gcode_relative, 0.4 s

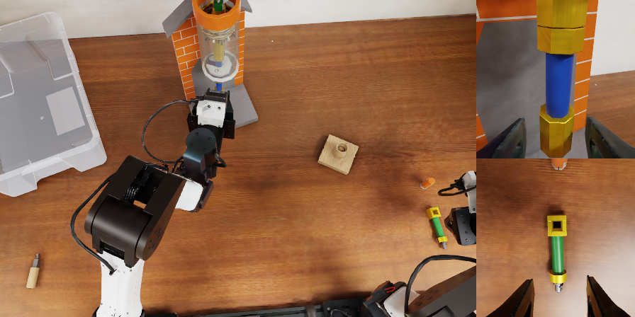R 165 -438 91, 26 1 -97, 6 -100 1, 35. L 485 36 118, 97 -22 -6, -22 -97 0, 41. Camera 23 29 893, 37 -3 -93, -8 -100 0

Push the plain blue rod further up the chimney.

T1 G91 G1 X0.0 Y0.0 Z0.0 A0.0 B0.0 C0.0 S35.6
T2 G91 G1 X-0.5 Y0.2 Z0.0 A0.0 B0.0 C0.0 S37.7
